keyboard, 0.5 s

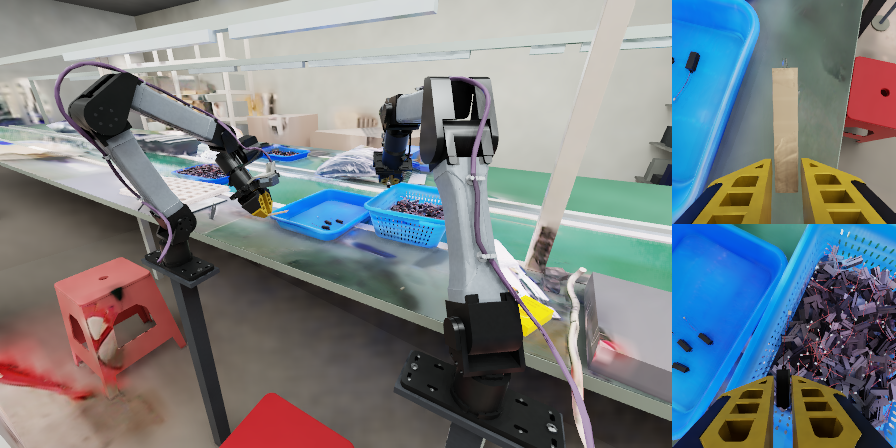R 154 228 827, 3 82 57, 100 1 -7, 8. L -196 299 758, 57 80 -18, -29 -1 -96, 15. Camera 397, 0 40 91, 100 0 0

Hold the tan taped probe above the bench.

R> d26 f48 w18 e3 x5 L> x15
